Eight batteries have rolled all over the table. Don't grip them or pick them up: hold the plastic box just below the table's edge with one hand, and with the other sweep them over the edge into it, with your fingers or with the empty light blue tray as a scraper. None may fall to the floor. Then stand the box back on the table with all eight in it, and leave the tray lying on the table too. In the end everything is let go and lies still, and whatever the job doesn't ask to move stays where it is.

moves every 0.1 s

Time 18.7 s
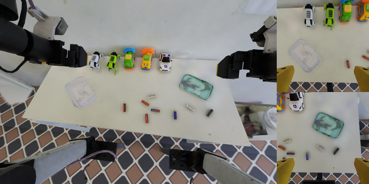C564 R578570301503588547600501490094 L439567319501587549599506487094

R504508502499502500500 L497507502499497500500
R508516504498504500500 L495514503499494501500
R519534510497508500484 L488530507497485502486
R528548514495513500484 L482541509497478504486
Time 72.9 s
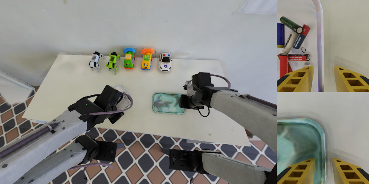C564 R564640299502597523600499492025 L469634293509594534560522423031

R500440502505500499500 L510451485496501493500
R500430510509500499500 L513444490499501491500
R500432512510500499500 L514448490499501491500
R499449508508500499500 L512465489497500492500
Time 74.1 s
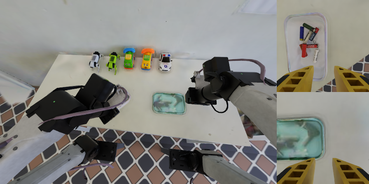C564 R564620298503597524600499492025 L469613291510593536560523423031

R500484506506501499500 L511500492494500494500
R500484506506501499500 L510500493495501494500
R500484506506501499500 L510500493495501494500
R500484506506501499500 L510500493495501494500
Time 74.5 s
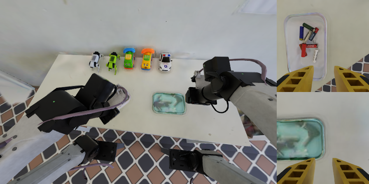C564 R564618298503596526600499492025 L469613290511593536560523424031

R500486505505501499500 L510500493495501494500
R500492503 L510500493495501494500
R500498500 L510500493495501494500
L509501494496501495500
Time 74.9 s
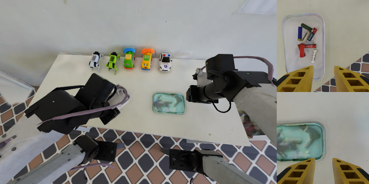C564 R564616300503595530600500491025 L470612290513593535561520423031

L507501495497501496500
L505501497497501498500
L503501498
L503501498
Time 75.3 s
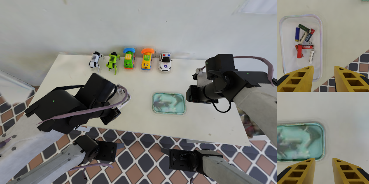C564 R564616299503595530600500491025 L471612289514593533561518423031

L502501498
L502501498
L502501498
L502501498
L502501498
L502501498
L502501499
hold
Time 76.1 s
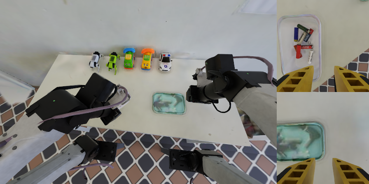C564 R564616299503595530600499491025 L471613289515594532561517422031

hold
hold
hold
hold
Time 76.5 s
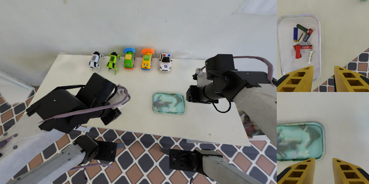C564 R564616299503595530600499491025 L472613289515594532561516422031

hold
hold
hold
hold
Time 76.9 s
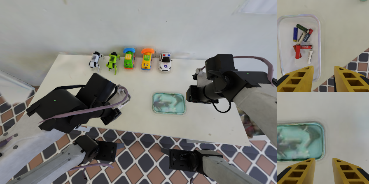C564 R564616299503595530600499491025 L472613289515594532561516422031

hold
hold
hold
hold
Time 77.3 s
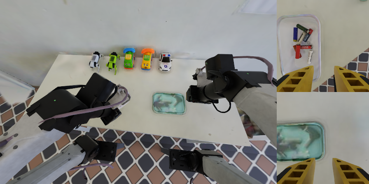C564 R564616299503595530600499491025 L472613289515594532561516422031

done
